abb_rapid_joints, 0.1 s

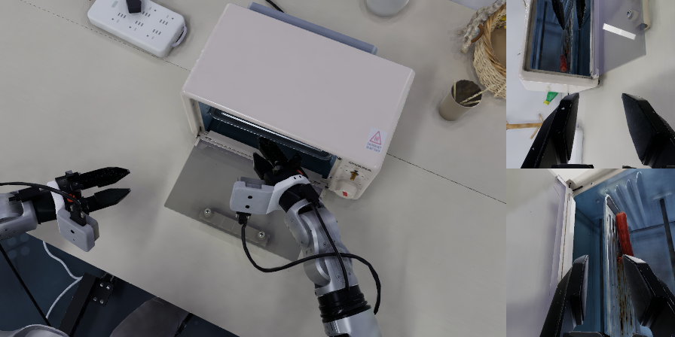R joints -59 -25 47 17 -20 -3 22, 386 65 93, 53 78 -33, 50 3 87, 31. L joints 26 60 25 -2 11 -49 -23, 240 229 99, 74 -58 -34, -44 -3 -90, 40. Camera 130 -51 822, 29 14 -95, 45 -89 0
T_ROB_R: MoveAbsJ [-58.6,-25.3,47.1,17.3,-20.1,-3.3,22.1], vmax, fine, tool0;
T_ROB_R: g_MoveTo 31.2;
T_ROB_L: MoveAbsJ [25.8,59.7,25.5,-2.4,11.3,-48.8,-22.7], vmax, fine, tool0;
T_ROB_L: g_MoveTo 40.0;

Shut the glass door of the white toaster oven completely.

T_ROB_R: MoveAbsJ [-55.8,-26.8,47.3,11.1,-21.3,0.4,22.1], vmax, fine, tool0;
T_ROB_R: g_MoveTo 31.5;
T_ROB_L: g_MoveTo 39.6;
